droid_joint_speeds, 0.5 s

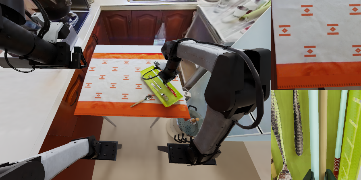R joints 14 118 93 -66 0 -21, 374 -140 62, -2 -1 -100, 57 -82 0, 10. L joints 12 77 99 -85 6 11, 275 271 310, 46 -1 -89, -1 -100 1, 98. Camera 31 26 558, 49 3 -87, 4 -100 -2

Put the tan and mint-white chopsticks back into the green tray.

[-0.02, 0.02, -0.05, 0.07, 0.00, -0.02, 1.00, 0.00, 0.00, 0.00, 0.00, 0.00, 0.00, 0.00]
